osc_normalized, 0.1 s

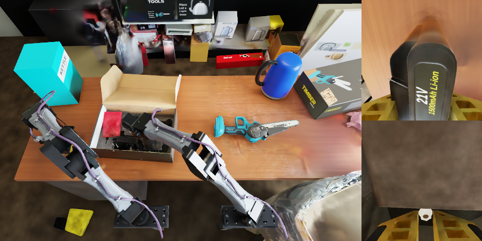R 273 182 36, 3 1 -100, -8 -100 -1, 9. L 270 528 78, -10 -1 -99, 99 -7 -10, 34. Camera -83 35 923, 49 2 -87, 0 -100 -2

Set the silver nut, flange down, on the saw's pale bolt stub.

[0.001, 0.002, 0.085, 0.000, 0.000, 0.000, 0.88, 0.000, 0.001, 0.022, 0.000, 0.000, 0.000, 0.38]
